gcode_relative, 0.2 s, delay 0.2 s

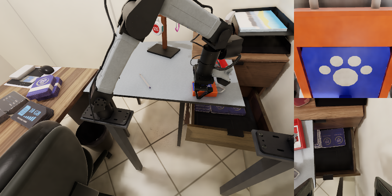R 275 -352 329, 49 1 -87, -1 -100 -1, 68. L 218 -39 9, 2 9 -100, -99 -10 -3, 98. Camera -241 4 438, 62 29 -73, 28 -95 -14

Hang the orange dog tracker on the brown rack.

T1 G91 G1 X0.0 Y0.0 Z0.0 A0.0 B0.0 C0.0 S68.4
T2 G91 G1 X-0.4 Y-0.2 Z-0.3 A0.0 B0.0 C0.0 S35.7
